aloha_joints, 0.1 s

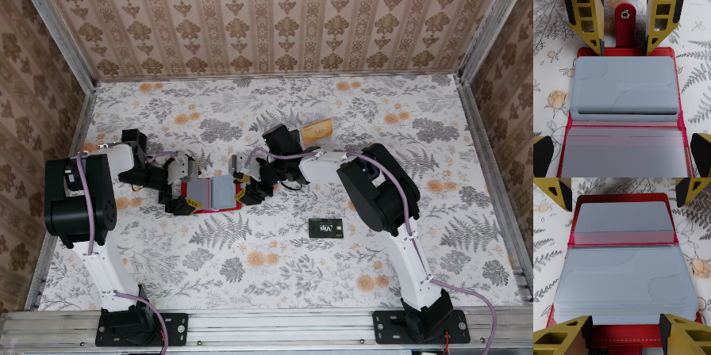R joints 37 130 83 -3 -44 -39, 346 99 21, -6 82 -57, 100 6 -2, 45. L joints 5 112 64 -42 51 90, 338 208 39, 7 -78 -63, -100 -9 0, 93. Camera -162 -1 947, 50 3 -86, 0 -100 -3
[0.095, 1.947, 1.119, -0.735, 0.895, 1.570, 1.00, 0.648, 2.275, 1.444, -0.060, -0.764, -0.683, 0.48]

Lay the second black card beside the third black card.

[0.088, 1.947, 1.100, -0.718, 0.909, 1.566, 1.00, 0.644, 2.275, 1.442, -0.058, -0.788, -0.709, 0.49]
